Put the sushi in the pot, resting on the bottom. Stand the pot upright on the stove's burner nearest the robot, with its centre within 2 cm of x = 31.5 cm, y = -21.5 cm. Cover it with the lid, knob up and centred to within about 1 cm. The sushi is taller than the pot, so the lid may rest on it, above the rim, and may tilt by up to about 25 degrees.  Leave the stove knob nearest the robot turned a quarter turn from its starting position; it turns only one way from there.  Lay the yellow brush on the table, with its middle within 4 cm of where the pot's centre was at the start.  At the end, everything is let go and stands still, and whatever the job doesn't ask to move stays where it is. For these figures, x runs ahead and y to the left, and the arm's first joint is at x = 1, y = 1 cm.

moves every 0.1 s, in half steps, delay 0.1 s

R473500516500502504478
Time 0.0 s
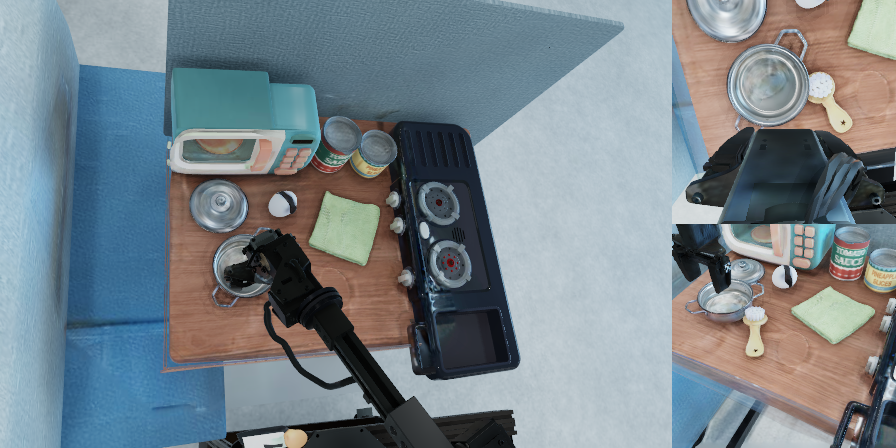C563 R534662286507600504400506503046

R449506529497504508478
R461510520497504505487
R465530514492502505500
R464534520492504505500
R463538522492504505500
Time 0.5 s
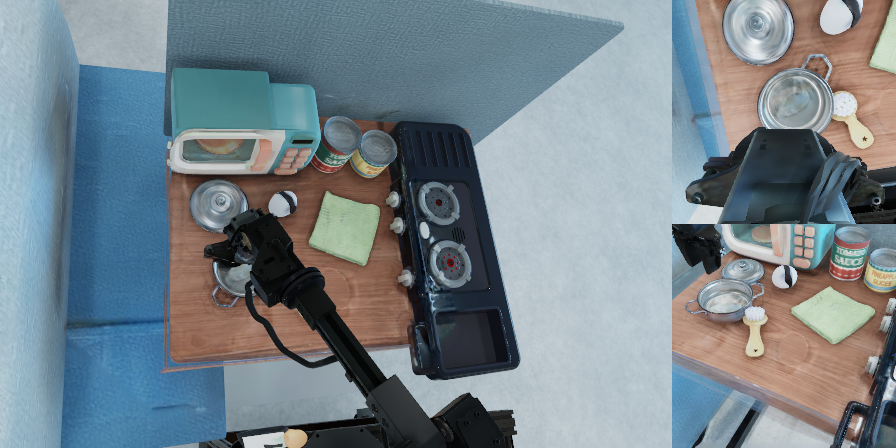C563 R524664293502600505400501505029

R468536518492504505500
R476530511493504503500
R486530503
R495532497
R498530496
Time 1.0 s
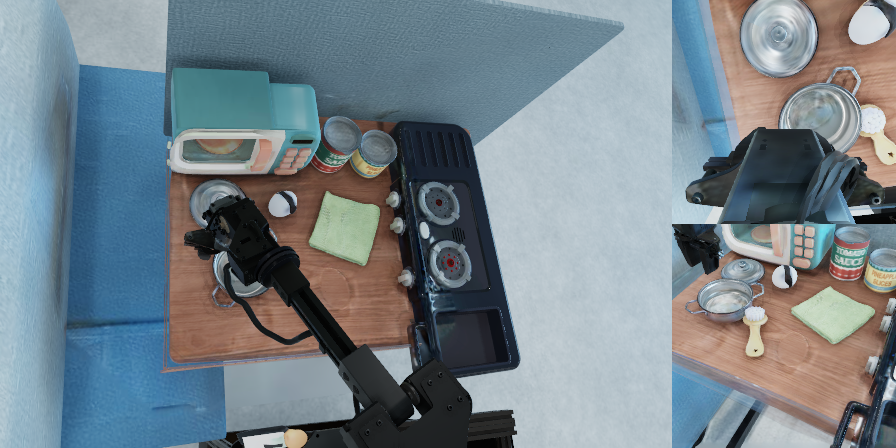C563 R520668296500600504400500505029

R497528493
R498530492
R499530490
R500528493
R500522493
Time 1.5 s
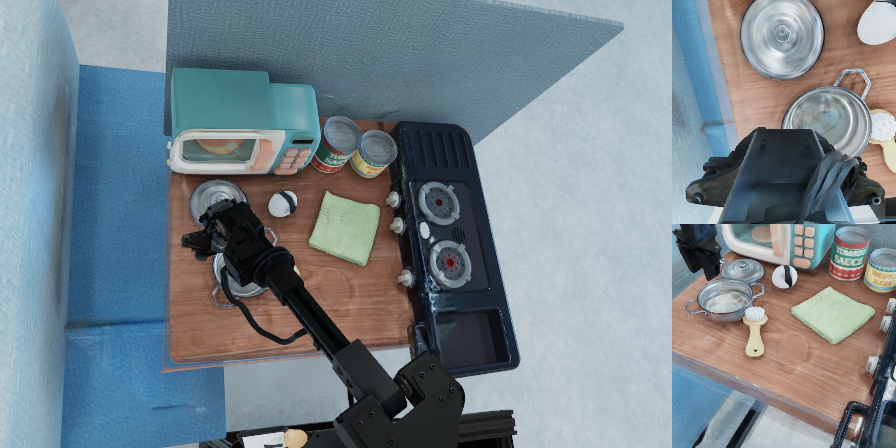C563 R520672296500600504400500505029

R500516493
R500514493
R500514493
R500514493
R503514492
R500508496
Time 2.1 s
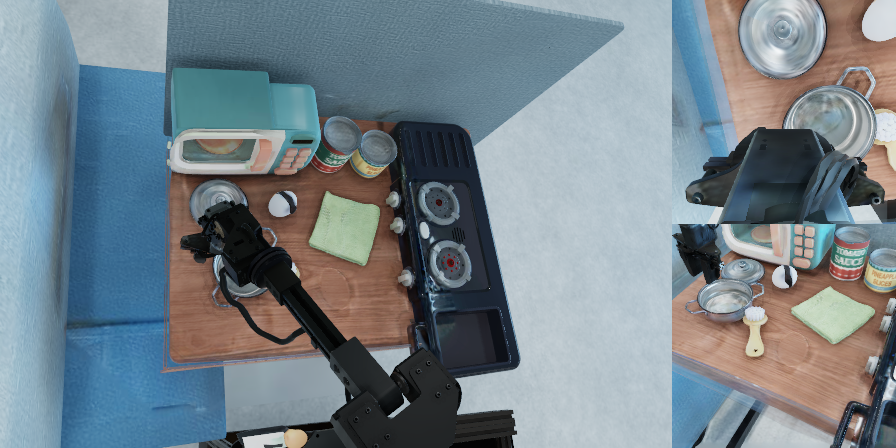C563 R520673295500600503400500506029

R501504498
hold
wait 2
R507514504
R511526509
R510528504
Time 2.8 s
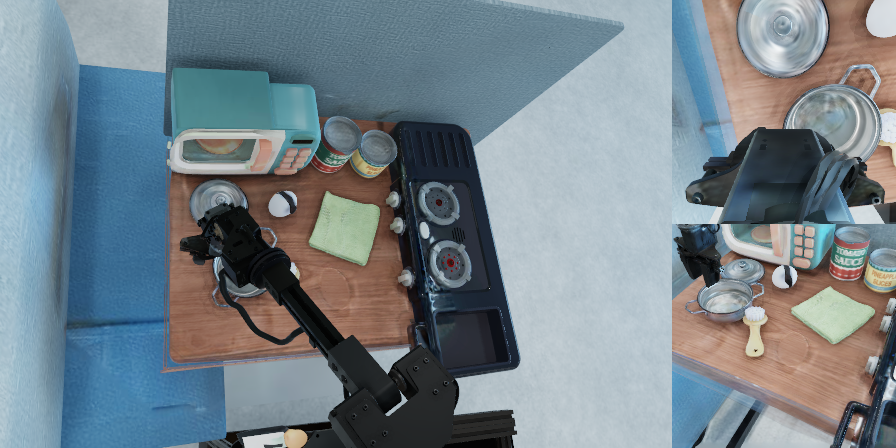C563 R519676296499600503400499506029

R508526503
R506522501
R503520502
R503512502500500500471
R503506499500500500471
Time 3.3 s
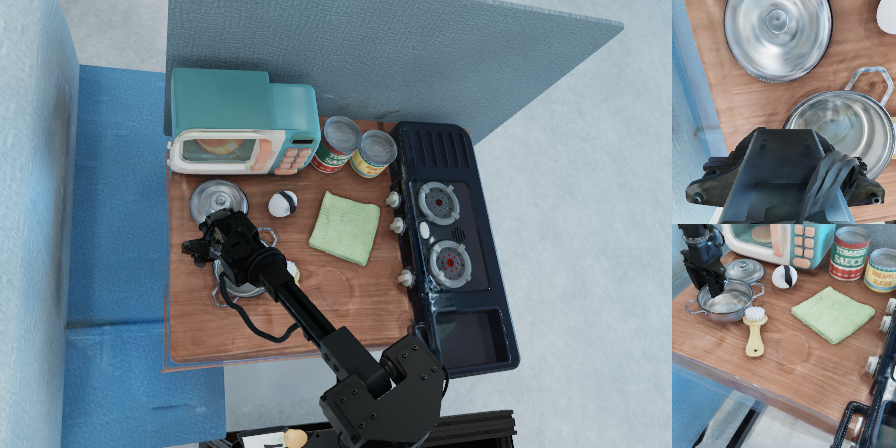C563 R520681296499600502400499507013

R502500501500500500485
R503500502500500500491
R503500502500500500491
R503500499500498500491
R500466504
R497430508
R497430508
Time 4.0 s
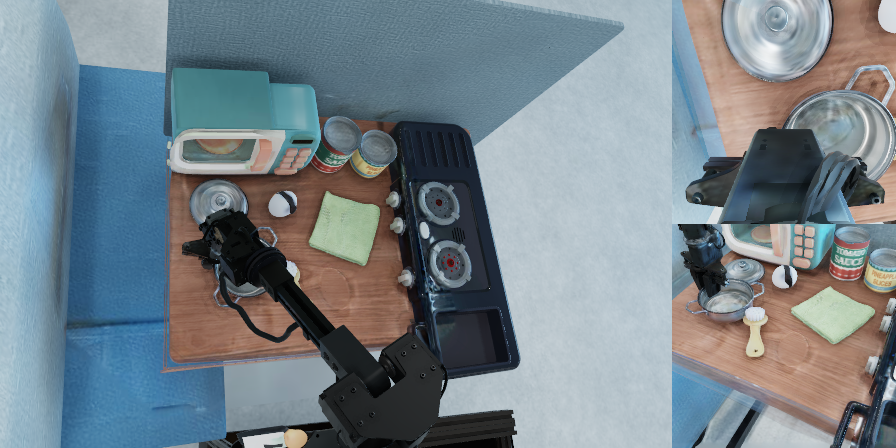C563 R521678296501600499400501506010

R496436510
R501462503
R499480502
R499488502
R499488502
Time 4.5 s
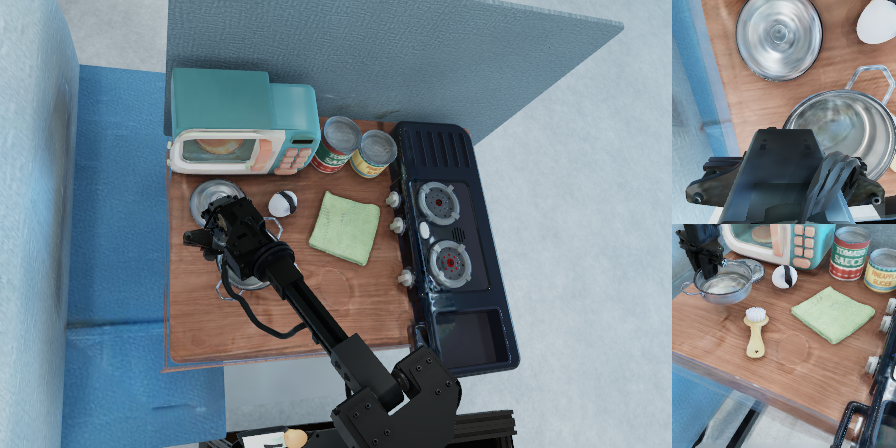C563 R520671297500600502400500506010

R500488500
R500488500
R499490502
R499494502
hold
hold
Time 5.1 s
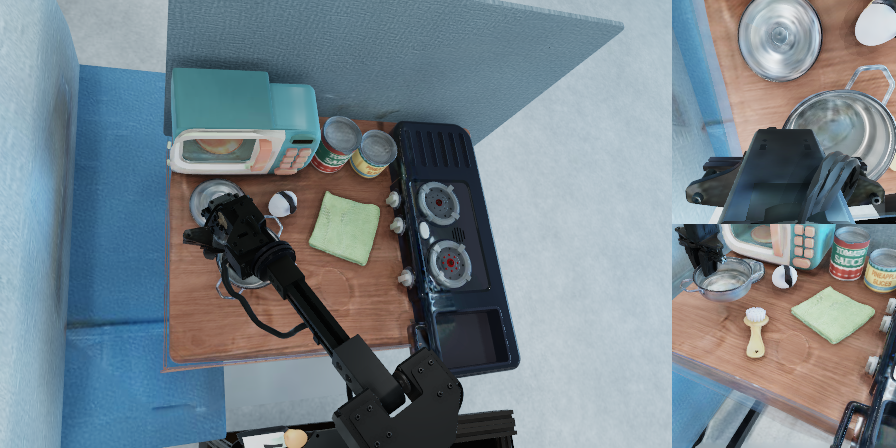C563 R520670297500600502400500505010

hold
R530490498
R557480496
R553482498
R556486505
R568490505
R579490505
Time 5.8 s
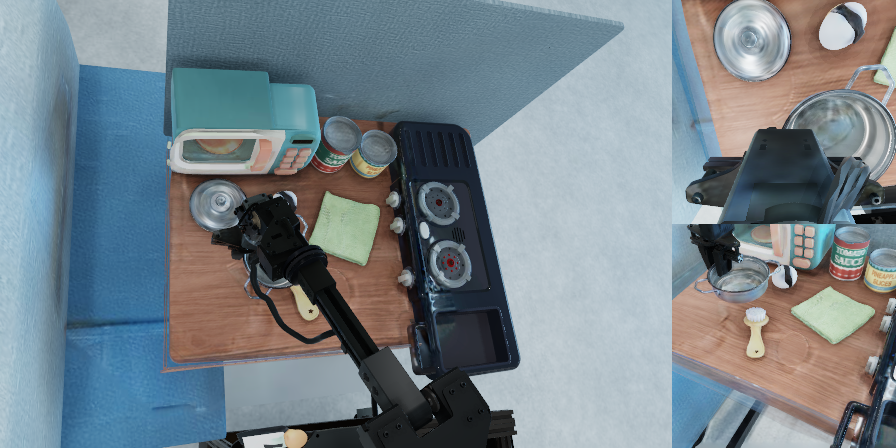C563 R534666297500600502400500504010

R583490507500506500491
R583492507500506500491
R582494504500506500491
R584494505500506500491
R584494505
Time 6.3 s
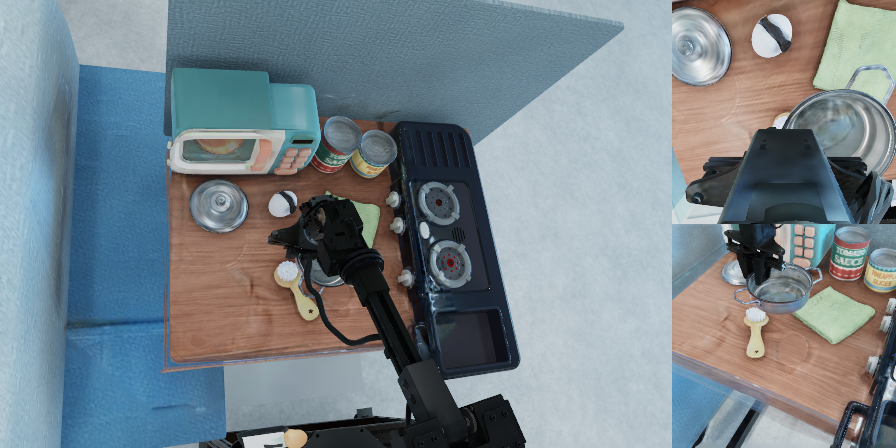C563 R551664298500600502400500504010

R583496503500506500491
R582498504498506499491
R583498507498506499491
R585498508500506500491
R555500506500506500491
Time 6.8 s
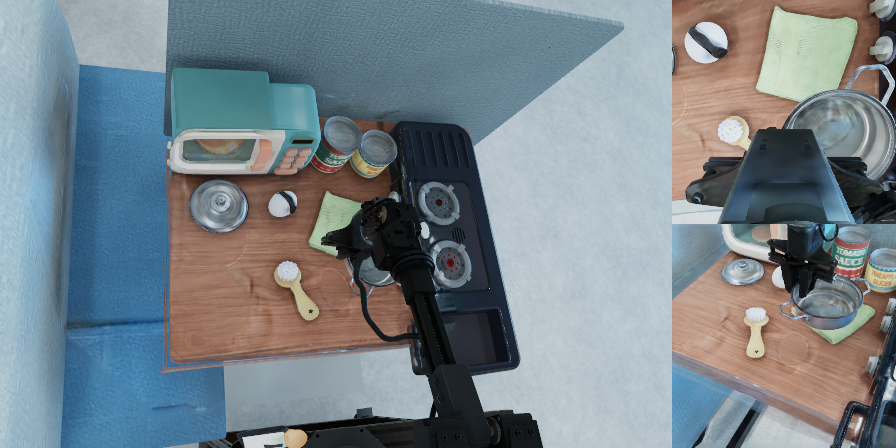C563 R569662300501600503400501504010

R554502504497506501491
R566500504
R579500505
R556504502498506499491
R556504502500506500491
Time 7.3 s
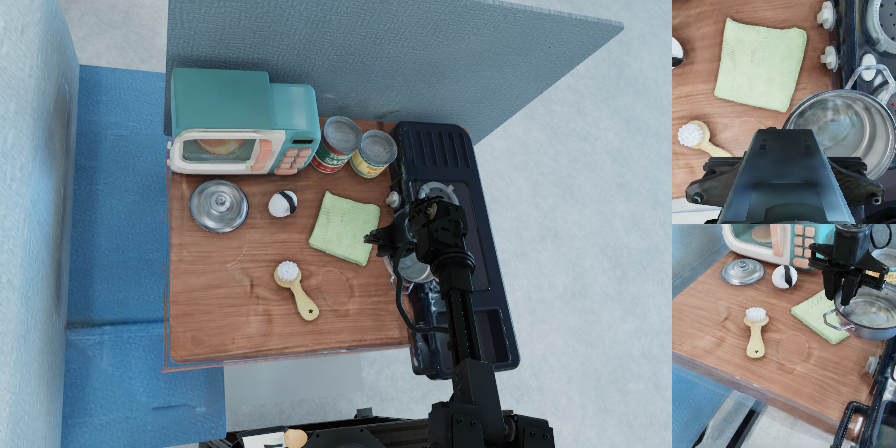C563 R584661301502600503400501506010

R564504503
R581502503
R557506500497506501491
R552512500497506501491
R554514501
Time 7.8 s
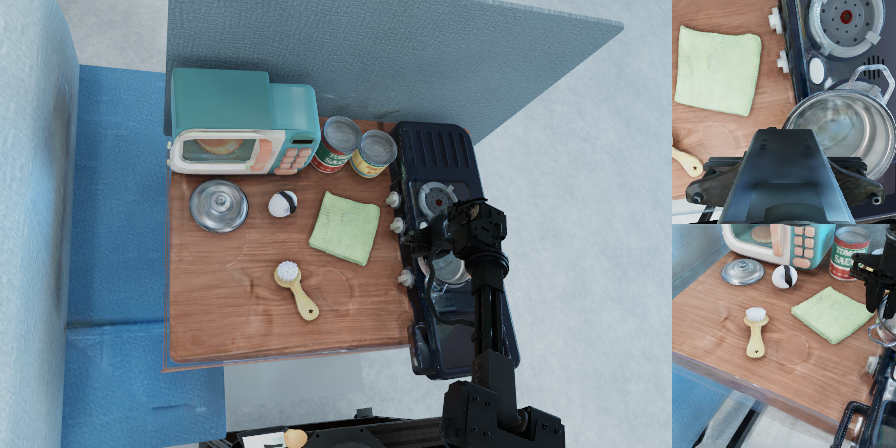C563 R596660302502600503400502505010

R554514501
R548514499
R531512500
R515520498
R506526499
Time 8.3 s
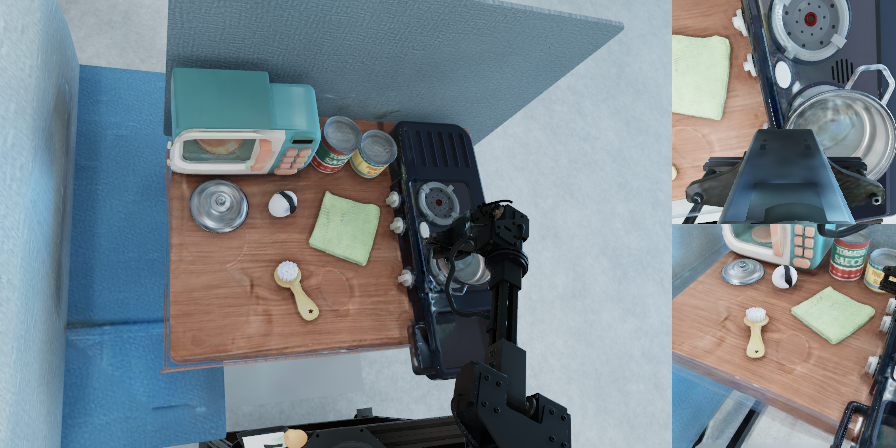C563 R605662302502600502400502507010

R504526500
R506526499
R504520500
R503522499
R502522501
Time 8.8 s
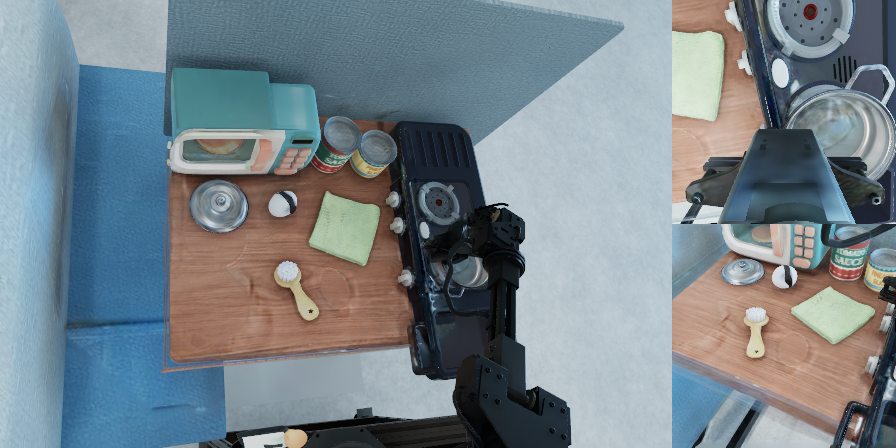C563 R606665302502600501400502507010

R500524500
R502518501
R500514500500500500517
R502510501500500500517
R502510501500500500514
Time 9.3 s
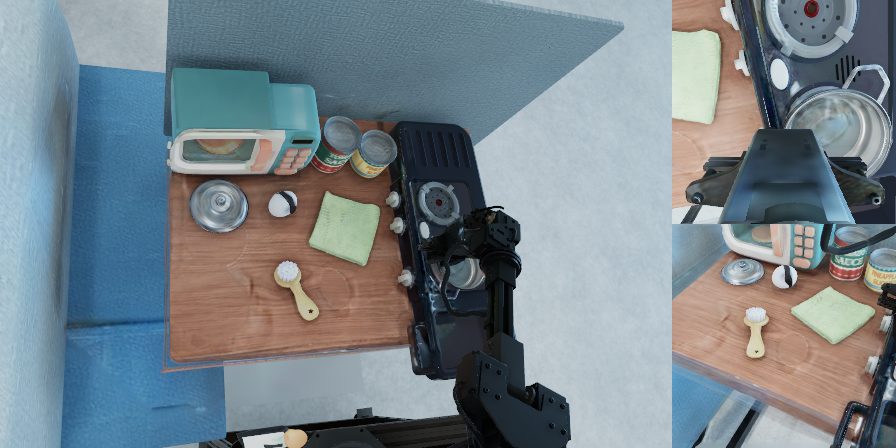C563 R606667302502600501400502507024

R500508500
R500508500
R500508500
R500506500
R500504500
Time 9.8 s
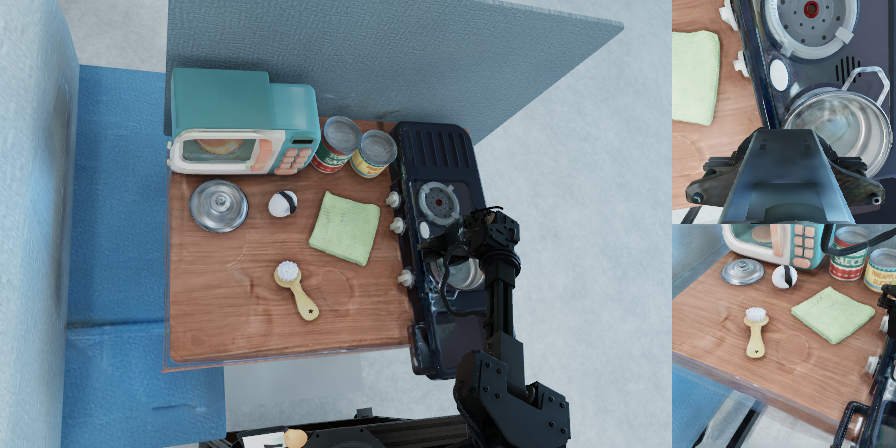C563 R606668302502600501400502507026

hold
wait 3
R499464502
R495430504500504500500
R469440511500506500500
R442466518503506499500
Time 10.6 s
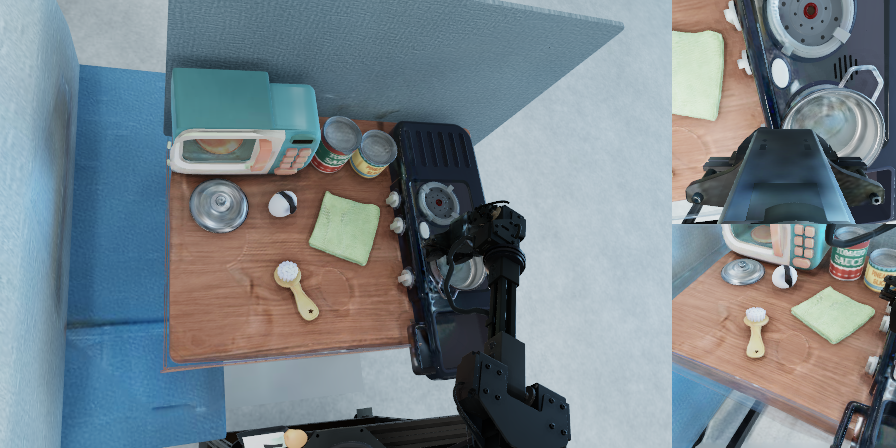C563 R605662303501600501401501511026

R424486519500502500500
R417494523500498500525
R417498526500500500525
R423500525500500500514
R424504523
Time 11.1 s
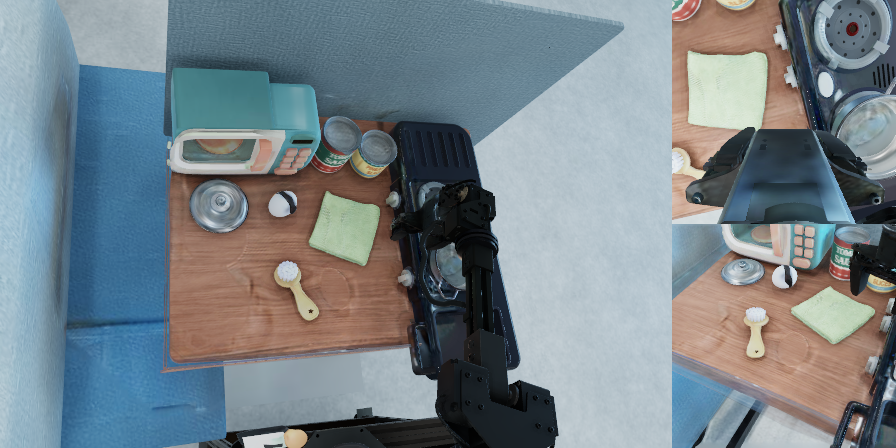C563 R589661308501600502401500516050

R421502524500500500500
R424504523
R422506522498500499500
R419508520
R424508519498498499500
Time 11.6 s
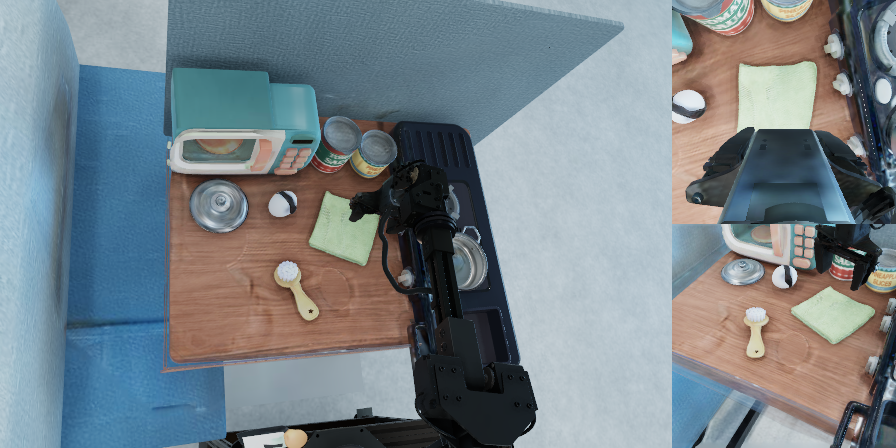C563 R572662314500600503402499521050

R423510518498500499500
R421510517
R425510514498500499500
R430512513
R440514509
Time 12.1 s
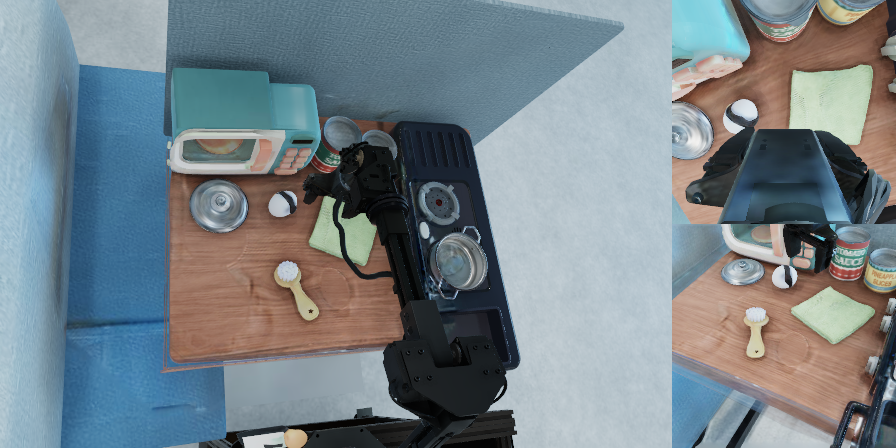C563 R554665319499600504403498524050

R448512508
R456510506497498498500
R466508505
R478504501
R487508499
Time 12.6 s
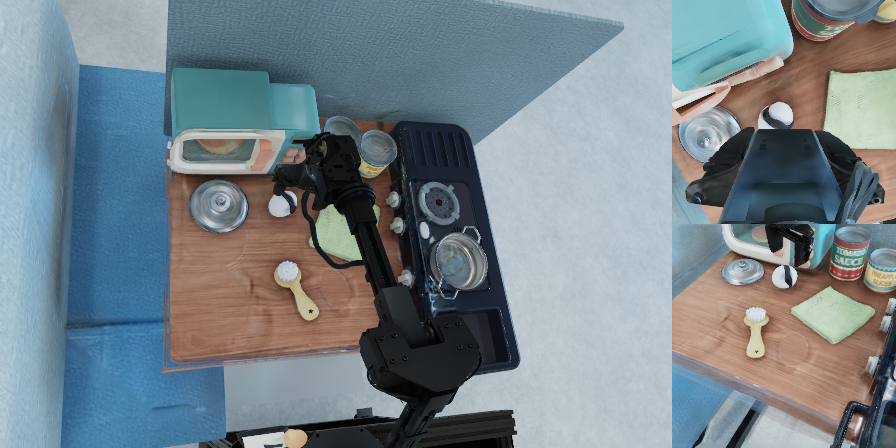C563 R546667321498600503403498524050

R490510501
R492512502
R491512504
R491510504
R491512504
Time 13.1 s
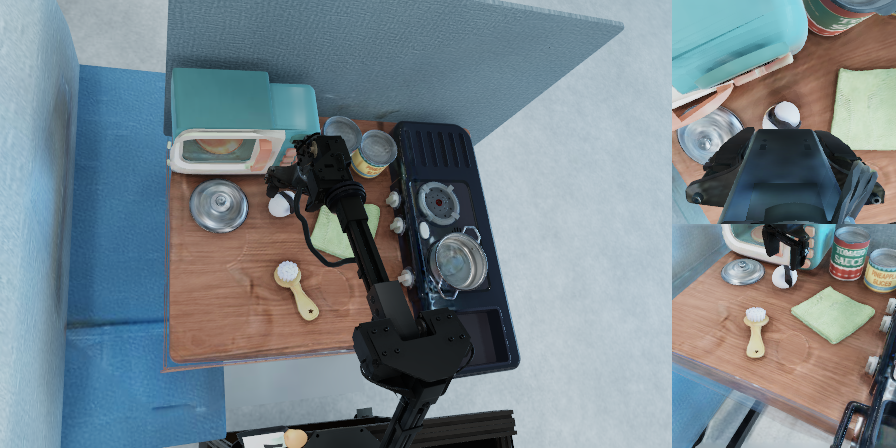C563 R545670321499600501403499524050

R493506503
R496500502
hold
R497496501
R497496501
R496498502
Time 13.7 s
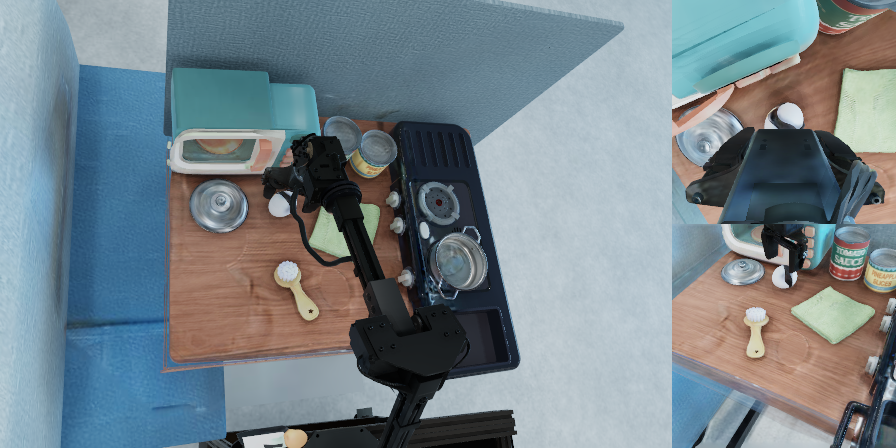C563 R544671321499600501403499524050

hold
hold
hold
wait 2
R503518499
R501538498
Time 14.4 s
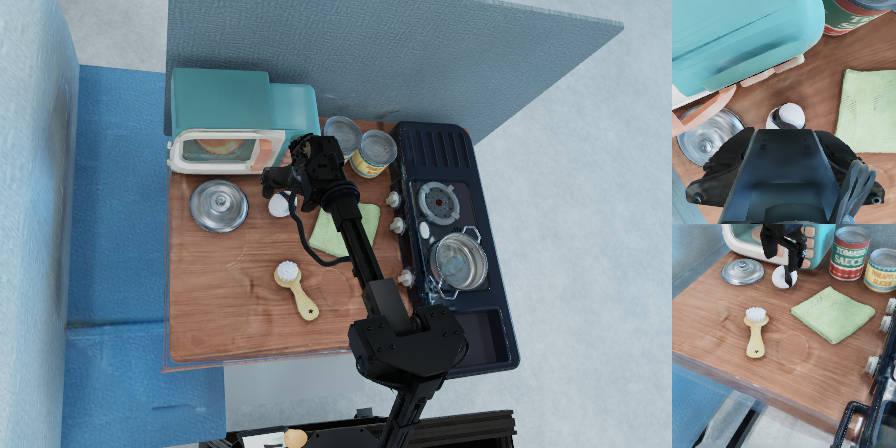C563 R544671322499600503403498524050

R503544495
R503544492
R501534494
R500530496
R500522496497500501475
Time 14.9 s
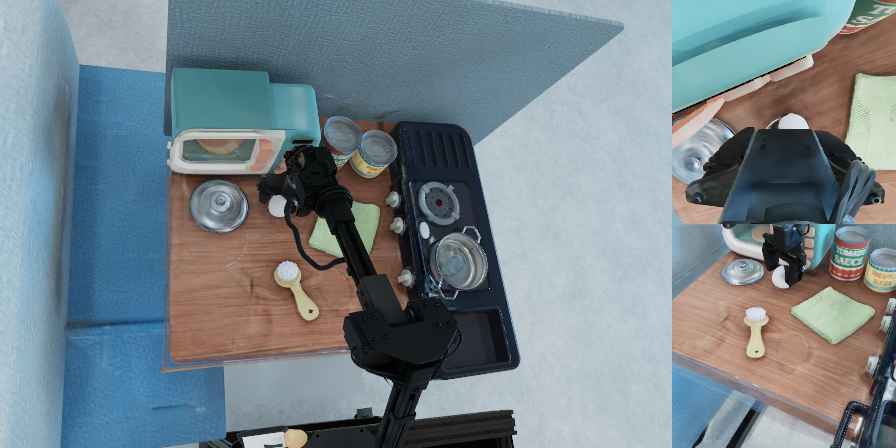C563 R544679322499600503403498524050

R500512496497500501475
R500504496498500499485
R500504496498500499485
R500504496497500501485
R502470497
R506436499
R506432499
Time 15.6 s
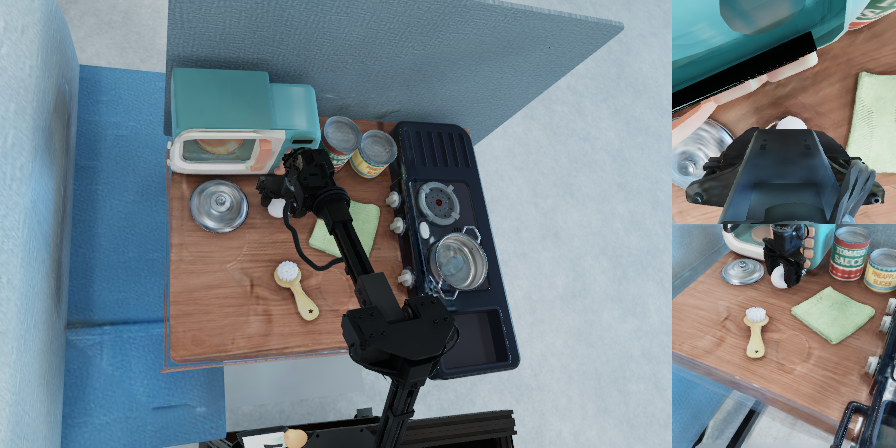C563 R544676321500600500403500524041

R504436505
R503462499
R504482500
R504490500
R503490499
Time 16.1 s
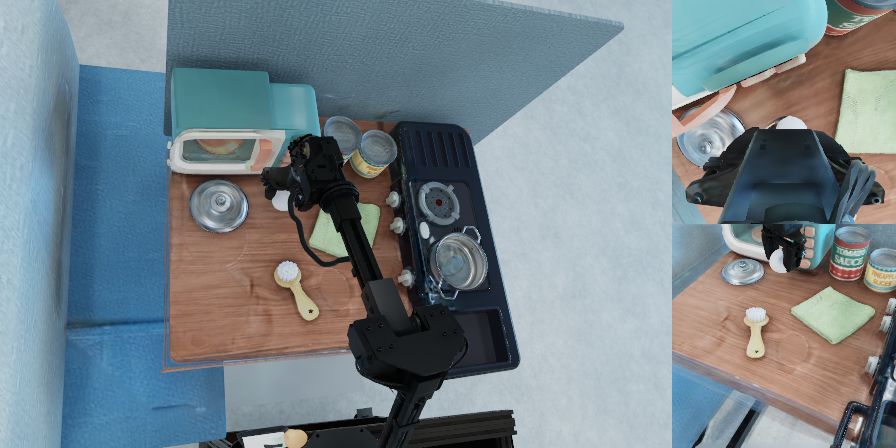C563 R544671321500600502403499524041

R503492499
R503492499
R504492500
R503494499
R502496501
hold
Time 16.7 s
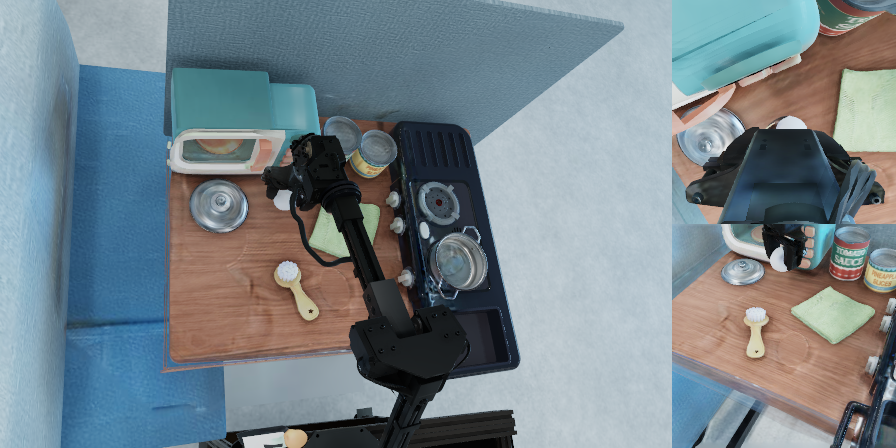C563 R545670321500600502403499524041

hold
hold
hold
R512468496
R523434493
R545432493
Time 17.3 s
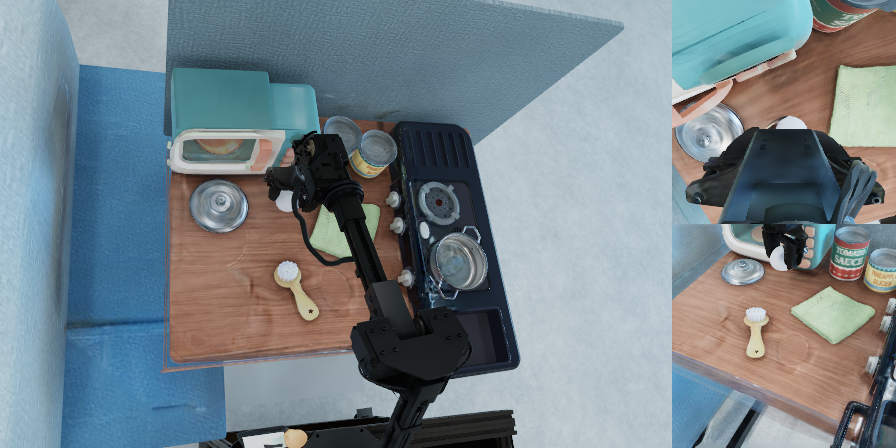C563 R547663320500600500403500523041

R561448489
R567462483
R573476482
R576482484
R578488485
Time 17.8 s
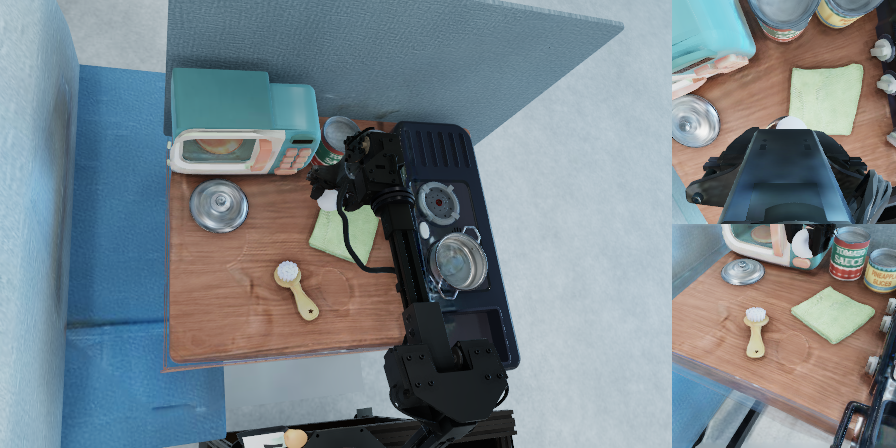C563 R561656317500600502402500522041

R581492484
R581496484
R581498484
R581500484
R581500484
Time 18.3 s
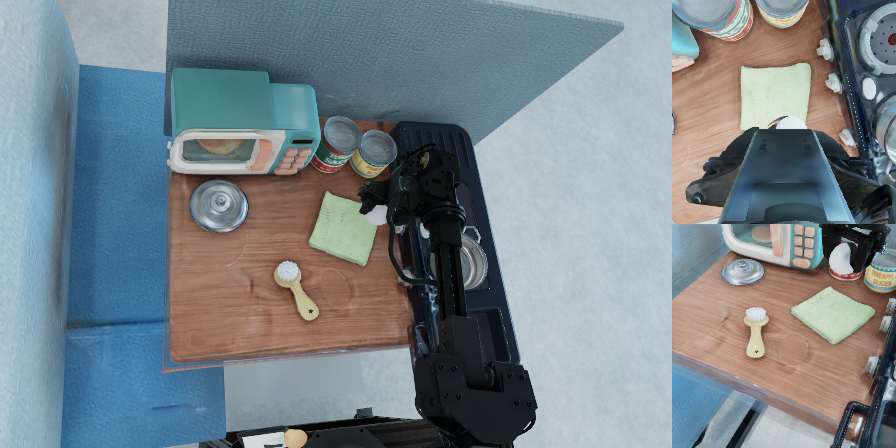C563 R580655313501600500402501522041

R580500482
R551500490
R550504491
R561506489
R576508488
